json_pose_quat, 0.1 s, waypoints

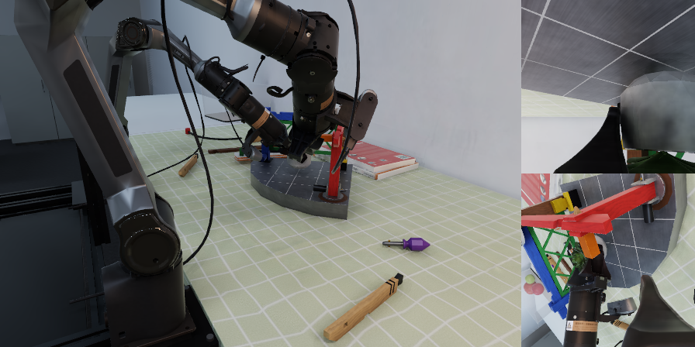R 302 -188 182, 43 59 -69, -64 -34 -69, 29. L 415 36 83, 70 -15 -70, 21 98 -1, 62. Camera -46 -676 337, 42 84 -34, 89 -45 0
{"right": {"position": [0.302, -0.188, 0.182], "rotation": [0.392, -0.816, 0.421, -0.059], "gripper": 0.029}, "left": {"position": [0.415, 0.036, 0.083], "rotation": [0.386, 0.094, 0.916, -0.043], "gripper": 0.062}}

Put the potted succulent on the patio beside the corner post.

{"right": {"rotation": [0.392, -0.815, 0.423, -0.058], "gripper": 0.030}, "left": {"position": [0.418, 0.034, 0.070], "rotation": [0.398, 0.096, 0.911, -0.050], "gripper": 0.022}}
